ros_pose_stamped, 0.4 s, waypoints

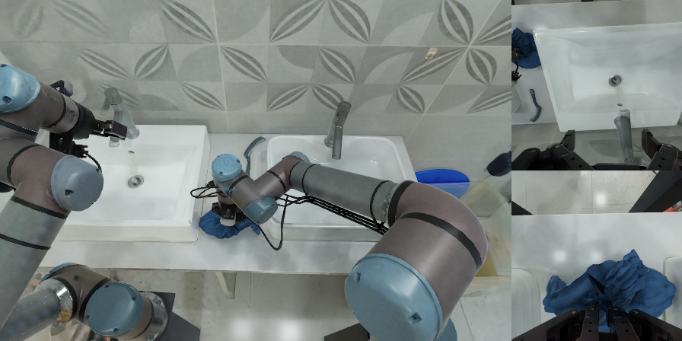R 314 124 73, 1 0 -100, 0 100 0, 11. L 375 439 409, 47 2 -88, 0 100 3, 87. Camera -95 28 970, 56 3 -83, 5 -100 0
right_pose: {position: {x: 0.3138, y: 0.1244, z: 0.0734}, orientation: {x: 0.001, y: 1.000, z: 0.002, w: 0.004}}
right_gripper: {position: 0.0115}
left_pose: {position: {x: 0.3753, y: 0.4391, z: 0.4092}, orientation: {x: 0.005, y: 0.970, z: 0.014, w: 0.241}}
left_gripper: {position: 0.0874}

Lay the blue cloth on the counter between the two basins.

right_pose: {position: {x: 0.3132, y: 0.1239, z: 0.0731}, orientation: {x: 0.001, y: 1.000, z: 0.000, w: 0.001}}
right_gripper: {position: 0.0508}
left_gripper: {position: 0.0875}
